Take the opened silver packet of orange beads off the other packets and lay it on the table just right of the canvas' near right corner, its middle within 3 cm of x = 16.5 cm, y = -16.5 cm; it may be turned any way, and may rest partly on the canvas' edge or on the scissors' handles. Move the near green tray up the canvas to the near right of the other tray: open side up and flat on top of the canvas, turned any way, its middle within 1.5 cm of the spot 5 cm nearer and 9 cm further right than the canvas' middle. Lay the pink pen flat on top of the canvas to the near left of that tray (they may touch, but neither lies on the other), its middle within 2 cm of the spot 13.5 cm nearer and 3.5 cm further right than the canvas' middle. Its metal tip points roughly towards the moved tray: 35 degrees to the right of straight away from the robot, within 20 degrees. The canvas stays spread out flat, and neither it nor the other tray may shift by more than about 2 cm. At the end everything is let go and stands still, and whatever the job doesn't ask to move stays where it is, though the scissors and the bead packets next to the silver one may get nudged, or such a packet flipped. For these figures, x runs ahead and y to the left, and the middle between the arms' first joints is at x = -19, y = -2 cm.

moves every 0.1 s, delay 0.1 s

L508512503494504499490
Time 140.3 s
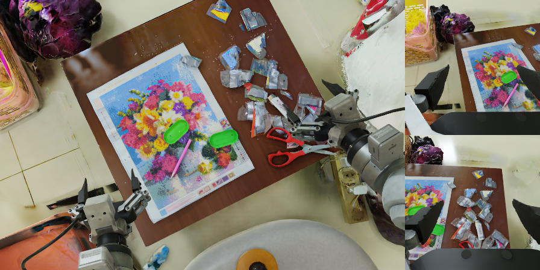C581 R543695298459557571586498551092e657655205 L446698259482558579597498523093e431658114

L515523505488509498490
L521533509483513497477e459488546
L525540511480515498481e435464570
L523546512476518502469
L526551512474520503477
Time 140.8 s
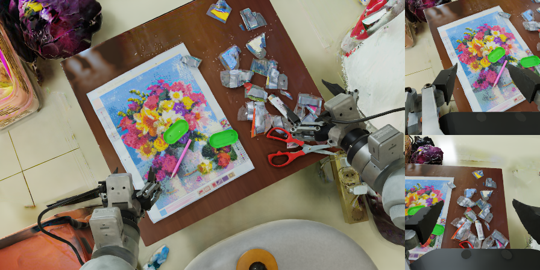C581 R543695298459557571586498551092e657655205 L458713262501578562600497503067e416652136

L527556513471521505467e466437631
L527563513468524508477e487422655
L522564514467525512478e513410671
L511564515468525517488e546402677
L494554517473521520493e568410656
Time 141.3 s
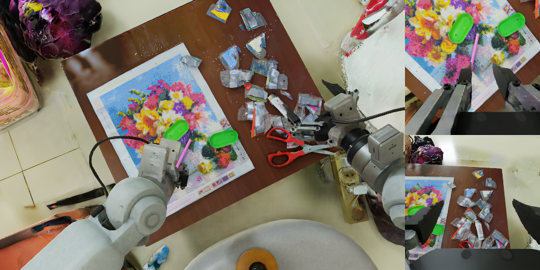C581 R543695298459557571586498551092e657655205 L482736264517595525595491472027e408633185

L481543521479517520500e585425626
L475520522492508514500e555460563
L482505513500501506500
L493502500
hold
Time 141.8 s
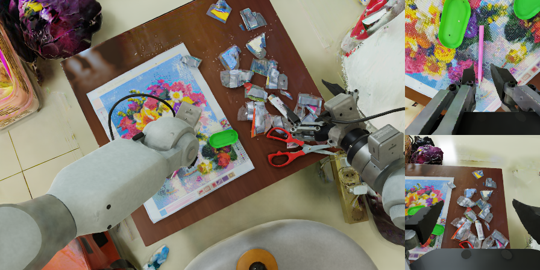C581 R543695298459557571586498551092e657655205 L480749269500600501589500455023e431610226

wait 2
L501515499
L502527497
L501524495e515506511
L500515498e516497512
L497510503
